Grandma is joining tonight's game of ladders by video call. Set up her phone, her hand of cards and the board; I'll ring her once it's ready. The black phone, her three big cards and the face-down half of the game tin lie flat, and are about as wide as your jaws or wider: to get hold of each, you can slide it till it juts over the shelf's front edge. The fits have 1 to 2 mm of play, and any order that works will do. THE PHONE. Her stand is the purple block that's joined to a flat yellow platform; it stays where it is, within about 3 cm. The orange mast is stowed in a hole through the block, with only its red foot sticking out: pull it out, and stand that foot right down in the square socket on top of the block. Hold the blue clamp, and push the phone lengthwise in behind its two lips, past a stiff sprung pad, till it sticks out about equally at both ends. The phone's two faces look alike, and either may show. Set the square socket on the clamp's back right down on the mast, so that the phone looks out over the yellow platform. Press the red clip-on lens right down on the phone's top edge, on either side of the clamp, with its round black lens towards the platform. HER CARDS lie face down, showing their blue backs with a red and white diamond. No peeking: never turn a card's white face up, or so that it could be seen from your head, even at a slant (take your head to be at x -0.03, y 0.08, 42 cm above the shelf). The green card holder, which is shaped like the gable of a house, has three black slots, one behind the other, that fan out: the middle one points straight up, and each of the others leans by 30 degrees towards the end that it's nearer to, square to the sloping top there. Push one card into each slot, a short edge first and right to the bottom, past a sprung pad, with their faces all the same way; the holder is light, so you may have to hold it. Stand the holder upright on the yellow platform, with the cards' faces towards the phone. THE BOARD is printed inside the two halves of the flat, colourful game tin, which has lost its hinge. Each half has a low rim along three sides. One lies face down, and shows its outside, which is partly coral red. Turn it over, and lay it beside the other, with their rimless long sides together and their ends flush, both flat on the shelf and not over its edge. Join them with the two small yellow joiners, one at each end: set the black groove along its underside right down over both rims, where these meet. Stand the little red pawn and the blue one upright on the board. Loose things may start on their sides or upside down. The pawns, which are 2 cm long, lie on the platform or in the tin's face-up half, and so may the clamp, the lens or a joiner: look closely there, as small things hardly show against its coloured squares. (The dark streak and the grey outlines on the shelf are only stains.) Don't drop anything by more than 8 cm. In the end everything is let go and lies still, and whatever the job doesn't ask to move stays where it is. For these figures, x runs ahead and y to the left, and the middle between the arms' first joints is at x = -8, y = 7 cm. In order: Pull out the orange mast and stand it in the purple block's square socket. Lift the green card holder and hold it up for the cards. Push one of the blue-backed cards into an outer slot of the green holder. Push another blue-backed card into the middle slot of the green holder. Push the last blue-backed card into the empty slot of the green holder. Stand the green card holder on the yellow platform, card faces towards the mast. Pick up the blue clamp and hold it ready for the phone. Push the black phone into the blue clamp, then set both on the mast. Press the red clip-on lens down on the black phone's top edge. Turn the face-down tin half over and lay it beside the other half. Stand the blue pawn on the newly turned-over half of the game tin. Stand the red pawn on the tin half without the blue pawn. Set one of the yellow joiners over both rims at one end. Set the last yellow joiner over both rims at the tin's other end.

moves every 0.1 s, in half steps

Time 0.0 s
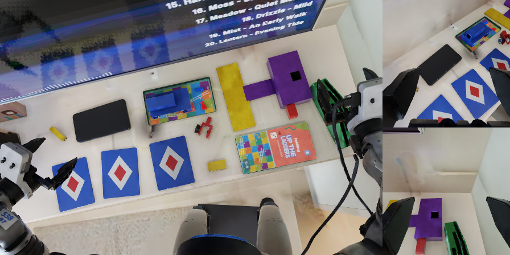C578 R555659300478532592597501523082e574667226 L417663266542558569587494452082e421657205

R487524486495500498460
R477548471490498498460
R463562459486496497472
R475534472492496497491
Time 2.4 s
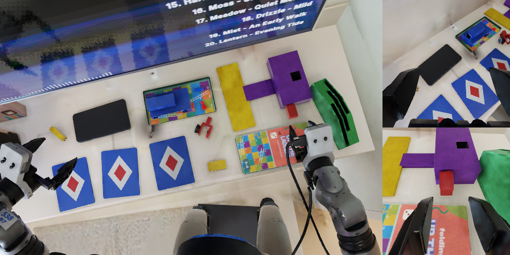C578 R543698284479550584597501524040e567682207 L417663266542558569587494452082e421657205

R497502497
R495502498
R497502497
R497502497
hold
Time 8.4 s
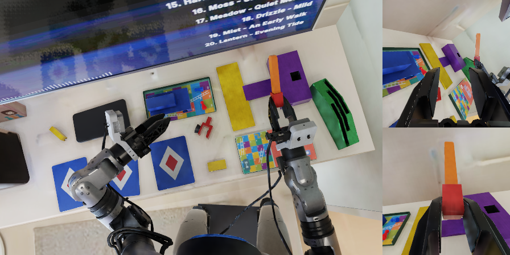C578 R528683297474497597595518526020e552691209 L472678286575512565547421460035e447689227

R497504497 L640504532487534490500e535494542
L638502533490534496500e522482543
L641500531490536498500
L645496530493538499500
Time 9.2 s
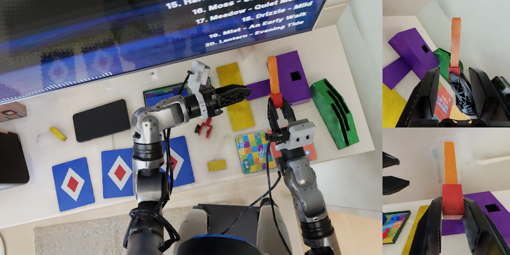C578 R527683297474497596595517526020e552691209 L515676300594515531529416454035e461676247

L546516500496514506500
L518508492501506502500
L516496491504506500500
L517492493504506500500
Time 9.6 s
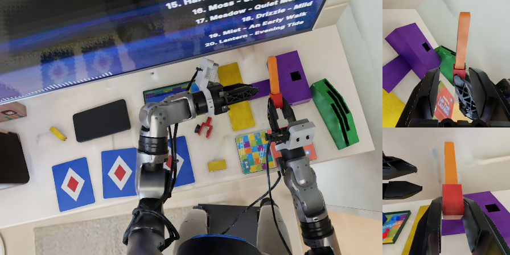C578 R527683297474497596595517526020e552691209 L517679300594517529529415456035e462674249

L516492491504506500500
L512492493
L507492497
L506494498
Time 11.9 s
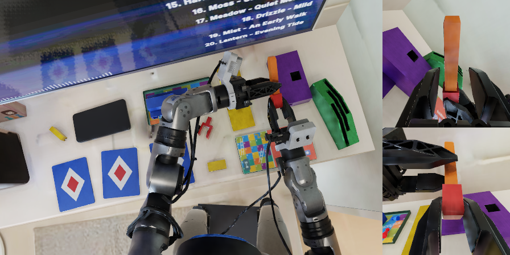C578 R527683297474497596595517526020e552691209 L529677302595515526527416453027e469669252

L503508503502500504465
L498508501502500504480
L499506498501502502487
L499504498501502502487
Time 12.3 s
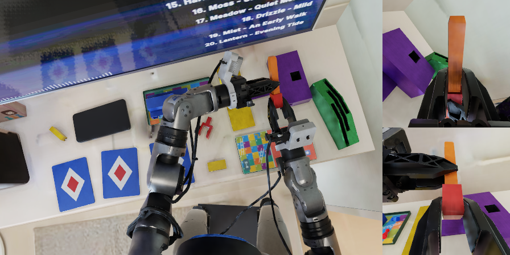C578 R528683297474497596595517526020e552691209 L529678303595516527528417452014e470668252

L499504498501502502487
hold
hold
hold
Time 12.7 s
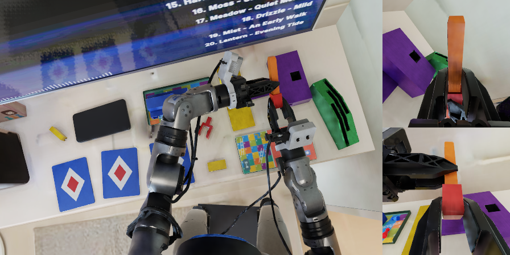C578 R527683297474497596595517526020e552691209 L529678303595516527528417452014e470668252

hold
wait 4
R500500500500500500521
R500500500500500500521
R500498500500500500517
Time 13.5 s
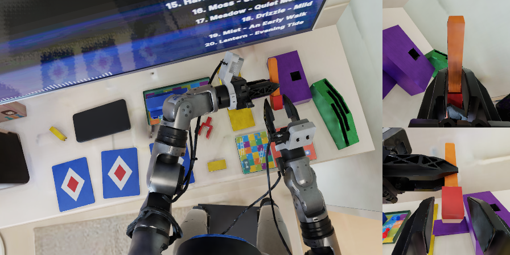C578 R527683297474497596595517526038e552691209 L529678302595517525527417452014e470668252

L500500504
R505500485 L500500504
R508500468 L500500504
R516500441
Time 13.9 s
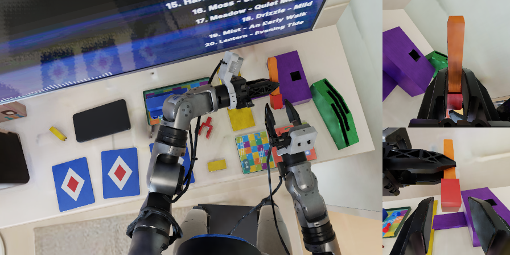C578 R529685293474498597595517526039e553690206 L529678302595517526528417452014e469669252

R519494422
R509480459489484489495 L497504503524492510490
R498464505474470480495 L493510505547484519490
R493464535460462471500 L491508504567480524490
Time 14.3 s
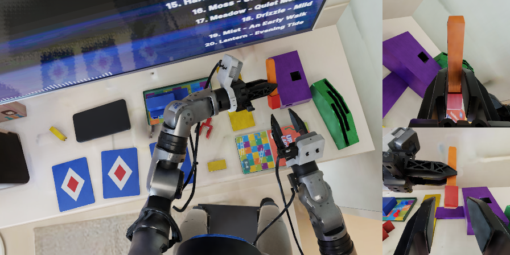C578 R529680289463508593593511536035e561686205 L528681303592519534536427442014e468674249

R499478533449464472500 L493502505572478526490
R502486530446464471500 L493502505574478527490
R506488530444466471500 L490506507573476528490
R509490531444468471500 L490506507573476530490
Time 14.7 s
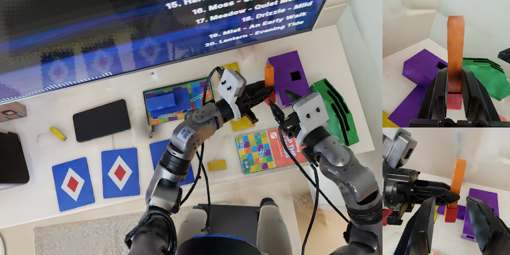C578 R527673295448539576583504555035e569672227 L527683304584516552554462425014e466683243

R509490531443468472500 L490506507573478528490
R512506519458480483500 L493502505549486518490
R517516508475496493500 L496500502525494509490
R516514502491504499500 L498498501508498503490
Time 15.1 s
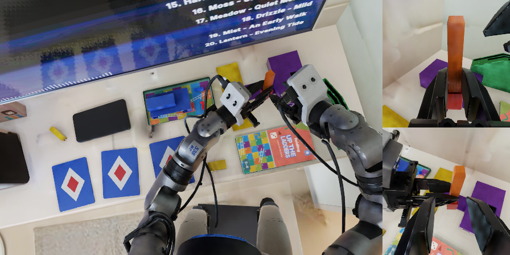C578 R527673297443558558576509565035e569659237 L526684304579509561562488422014e465686239

R511496506 L496502500
R511492506 L496504500
R511492506 L496504500
R507490506 L496504502
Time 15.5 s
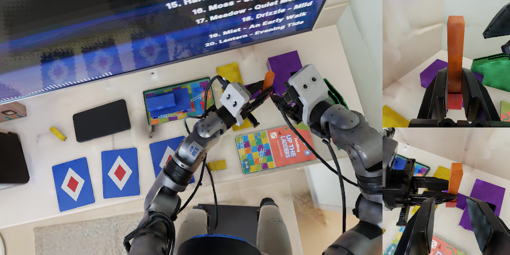C578 R528674298444559558576509564035e569659237 L526684304578509561562489422014e465686239

R506490504
R503494503
R501496502
hold
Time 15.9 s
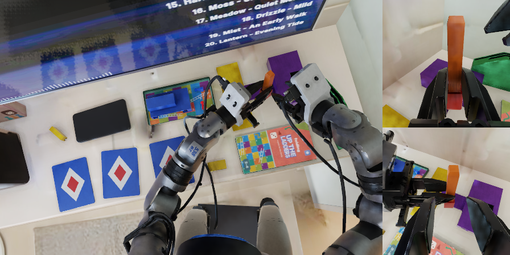C578 R528673298444558559577509563035e569659238 L526684304578509562562489422014e465686239

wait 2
R491508515
R484518524500502500500
R484522524
R485524517
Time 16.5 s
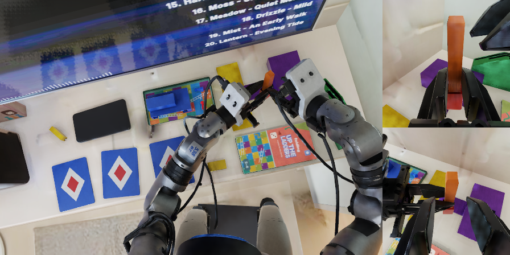C578 R526675301445558560578509562035e567660239 L526684304578509562562489422014e465686239

R487520516
R485518515
R486516513
R485514511
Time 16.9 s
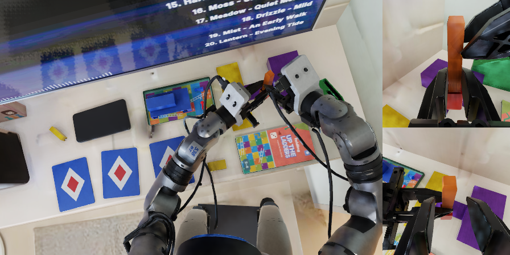C578 R525677304445558560578509562035e566660241 L526684304578509562562489423014e465686239

R486512508
R488512507
R488512507
R489510505500498500465
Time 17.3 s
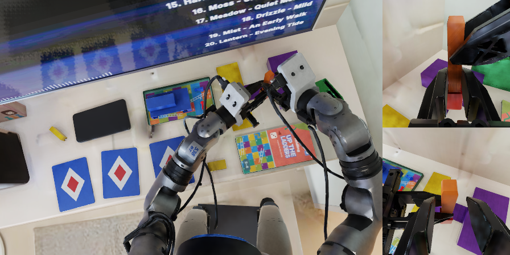C578 R524679305446558560578509562028e564661242 L526684304578509562562489423014e465686239

R492506501500498500465
R493502499500498500479
R498502501499500498487
R498502501500500500487
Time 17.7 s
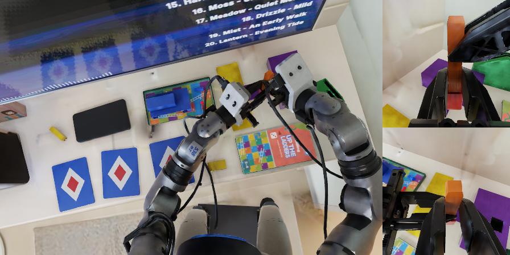C578 R523679305444558559577510563014e564661242 L525684304578509562563489423014e465686239

R498504501500500500487
hold
hold
hold
hold
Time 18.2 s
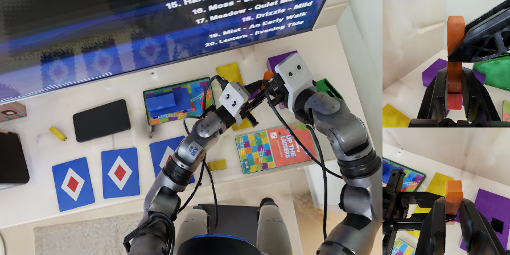C578 R522679305444558559577510563014e564661242 L525684305578509562563489423014e465686239

hold
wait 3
L499500498500500500521
L499500498500500500521
L500500500500500500516
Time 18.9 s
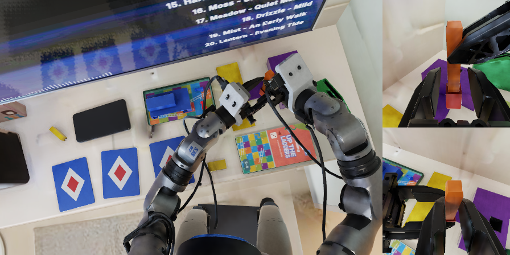C578 R523680306445559560578509562014e564661242 L525684304578509562563489423032e464686239

R497496499
R497496499 L488502492
R497496499 L476500484
R497496499 L457494466
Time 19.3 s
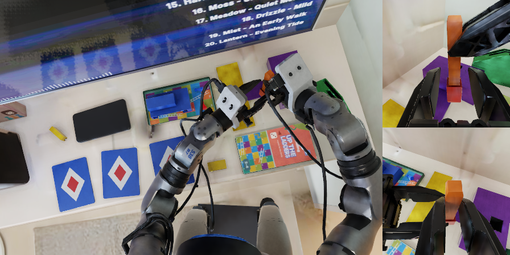C578 R523680306445559560578510562014e564661242 L523685302578510562563490423033e462687237

R498496501 L444488454
R523476514506516500490 L459486465
R549456529513532499490 L484484483
R568460537516544497490 L499492498
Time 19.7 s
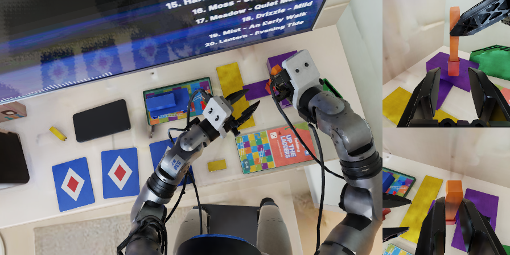C578 R528676309453557568584506553014e564661242 L517683297578509562562490422033e456689233

R572474537516546497490
R574508536516546497490
R574532536516546497490
R551524528514532496490
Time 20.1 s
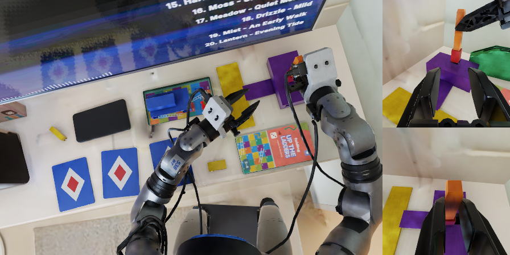C578 R539678314471553580595503532014e564665240 L517683297578509562562490423033e456689233

R527504517509516496490
R511496506504506498490
R505498502
hold
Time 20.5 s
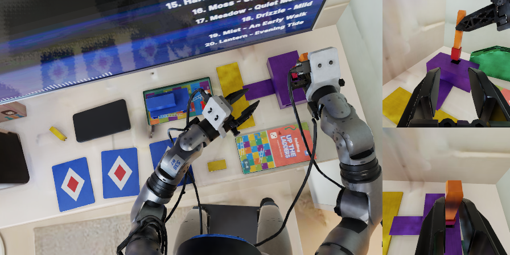C578 R542679315477550584597501526014e563667239 L516683297578509562563490423033e456689233

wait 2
R501504497
R502510495502502499490
R500510496
hold
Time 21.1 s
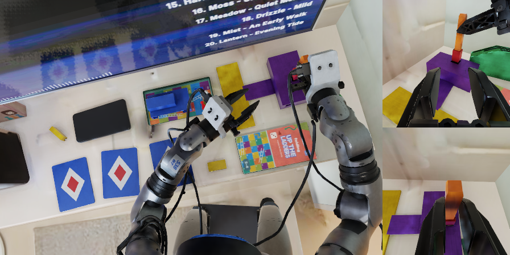C578 R542680315479550584597501524014e564668238 L516683297578509562563490423033e456689233

hold
hold
hold
hold
